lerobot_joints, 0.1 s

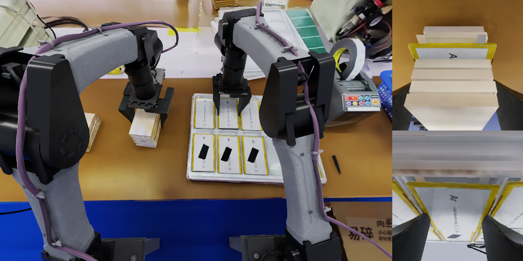R joints 14 146 133 -90 -4 18, 385 -111 42, -24 1 -97, -7 -100 1, 59. L joints -15 124 99 -69 0 -6, 350 136 48, -6 2 -100, -15 -99 -1, 87. Camera 54 -1 551, 46 -1 -89, -2 -100 0
{"right_j1.pos": 13.9, "right_j2.pos": 145.9, "right_j3.pos": 132.9, "right_j4.pos": -90.2, "right_j5.pos": -3.8, "right_j6.pos": 18.0, "right_grip.pos": 68, "left_j1.pos": -14.5, "left_j2.pos": 124.1, "left_j3.pos": 98.7, "left_j4.pos": -68.8, "left_j5.pos": -0.2, "left_j6.pos": -6.2, "left_grip.pos": 99}

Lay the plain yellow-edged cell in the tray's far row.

{"right_j1.pos": 14.0, "right_j2.pos": 144.3, "right_j3.pos": 131.6, "right_j4.pos": -89.4, "right_j5.pos": -3.8, "right_j6.pos": 18.0, "right_grip.pos": 52, "left_j1.pos": -14.6, "left_j2.pos": 121.0, "left_j3.pos": 96.8, "left_j4.pos": -67.9, "left_j5.pos": -0.3, "left_j6.pos": -6.4, "left_grip.pos": 100}
